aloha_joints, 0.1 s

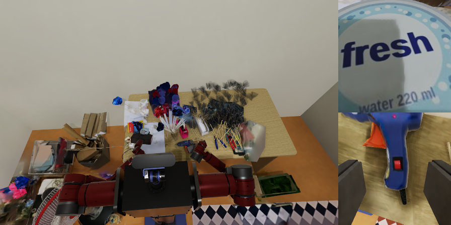R joints 118 -87 40 100 14 -99 -146, 367 -253 73, 32 11 -94, 32 -95 -1, 47. L joints -91 -111 143 -84 48 64 -47, 511 111 101, 77 -14 -63, -17 -99 0, 57. Camera -184 -43 1391, 57 -4 -82, -7 -100 -1
[-1.580, -1.944, 2.492, -1.466, 0.842, 1.115, -0.828, 0.73, 2.068, -1.518, 0.700, 1.745, 0.236, -1.720, -2.540, 0.60]

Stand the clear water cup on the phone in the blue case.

[-1.679, -1.866, 2.349, -1.493, 0.731, 1.083, -0.774, 0.67, 2.068, -1.518, 0.700, 1.745, 0.236, -1.720, -2.540, 0.60]
